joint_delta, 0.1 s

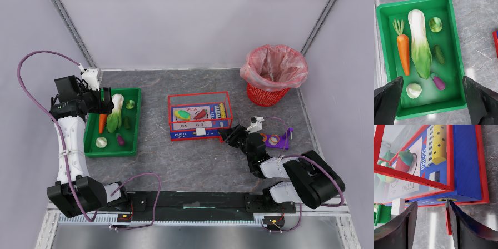R joints 26 79 9 56 1 50, 292 -133 88, 88 41 -25, 9 -66 -75, 42. L joints 19 72 76 -46 18 17, 327 365 258, 76 -9 -64, -13 -99 -1, 81. Camera -159 7 949, 49 3 -87, 1 -100 -3

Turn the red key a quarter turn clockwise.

R577456547302622390500
